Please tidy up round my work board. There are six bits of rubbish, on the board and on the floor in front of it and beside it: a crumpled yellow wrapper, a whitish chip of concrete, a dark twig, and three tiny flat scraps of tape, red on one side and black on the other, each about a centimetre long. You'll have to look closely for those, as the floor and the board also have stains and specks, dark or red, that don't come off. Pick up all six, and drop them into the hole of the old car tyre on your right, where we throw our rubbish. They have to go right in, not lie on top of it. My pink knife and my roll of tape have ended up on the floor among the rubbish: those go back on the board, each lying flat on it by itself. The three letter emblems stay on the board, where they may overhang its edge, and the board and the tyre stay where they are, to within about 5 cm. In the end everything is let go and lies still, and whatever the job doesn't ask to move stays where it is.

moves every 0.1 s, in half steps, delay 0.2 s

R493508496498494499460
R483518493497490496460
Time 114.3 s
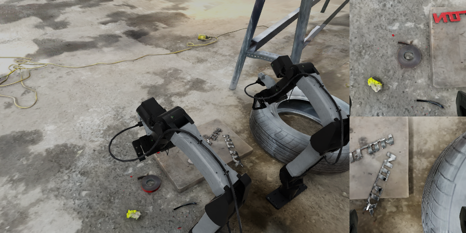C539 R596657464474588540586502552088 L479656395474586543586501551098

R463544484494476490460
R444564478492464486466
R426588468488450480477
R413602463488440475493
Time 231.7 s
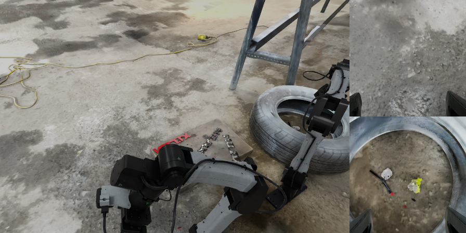C539 R681666480528589537559515420069 L463656329445583489480500598079

R491502488
R491502488
R491502488
R492500489
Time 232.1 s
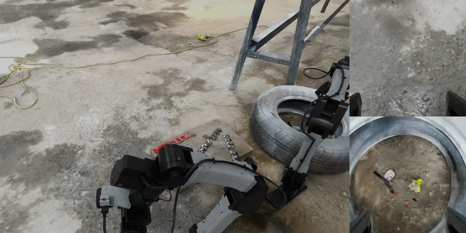C539 R680665480528588537559515421069 L463656329445583489480500598079

R493500492
R495498493
R495500493
R496502495
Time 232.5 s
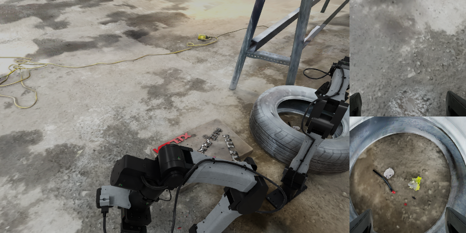C539 R680665479528589537559515421069 L463656329445583489480500598079

R497504496
R500504500
hold
hold
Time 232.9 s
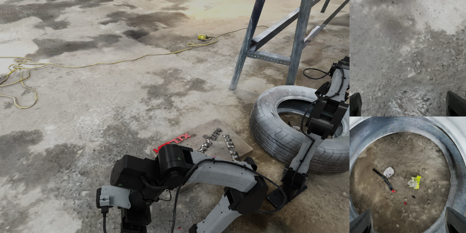C539 R680665478527589537559515420069 L463656329445583489480500598079

hold
hold
hold
hold
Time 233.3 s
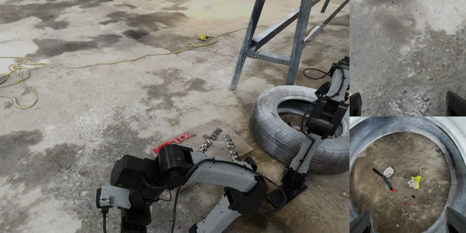C539 R680665478527589537559515420069 L463656329445583489480500598079

hold
hold
hold
hold
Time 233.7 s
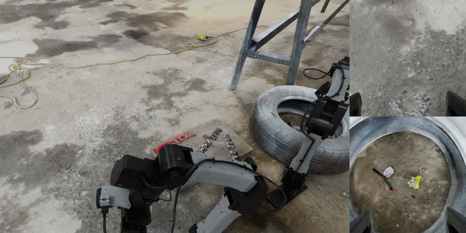C539 R679665478527589537559515420069 L463656329445583489480500598079

hold
hold
hold
hold
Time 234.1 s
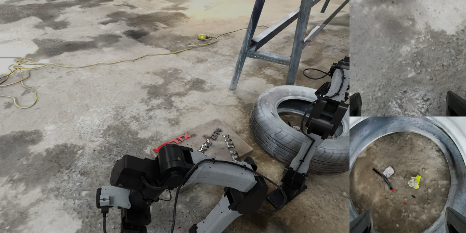C539 R679665478527589537559515420069 L463656329445583489480500598079

done
